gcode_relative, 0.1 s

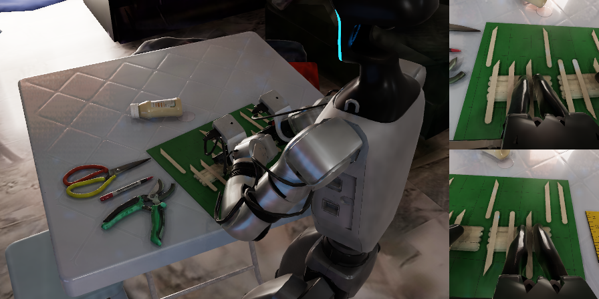R 277 -129 24, 72 -11 -68, -18 -98 -3, 8. L 298 -2 23, 71 -15 -68, -21 -98 0, 8. Camera -216 632 746, 48 -60 -65, -78 -62 0

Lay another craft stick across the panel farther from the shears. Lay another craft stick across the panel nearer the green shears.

T1 G91 G1 X0.3 Y0.1 Z-1.6 A0.0 B0.0 C0.0 S0.0
T2 G91 G1 X0.1 Y0.5 Z-1.6 A0.0 B0.0 C0.0 S0.0
